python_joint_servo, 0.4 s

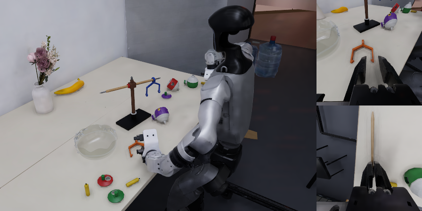R joints -33 -82 48 31 -1 -31 74, 185 -353 34, -17 6 -98, 97 21 -15, 4. L joints 21 72 -24 14 -55 -39 -40, 195 238 44, 64 -64 -42, -71 -70 -2, 27. Camera -264 889 718, 46 -72 -52, -84 -54 0
right.servo_j([-0.570, -1.433, 0.836, 0.549, -0.010, -0.538, 1.288])
right.gripper.move(0.004)
left.servo_j([0.364, 1.259, -0.413, 0.240, -0.967, -0.680, -0.704])
left.gripper.move(0.027)

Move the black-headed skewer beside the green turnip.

right.servo_j([-0.581, -1.418, 0.822, 0.515, 0.155, -0.173, 1.377])
right.gripper.move(0.000)
left.gripper.move(0.028)
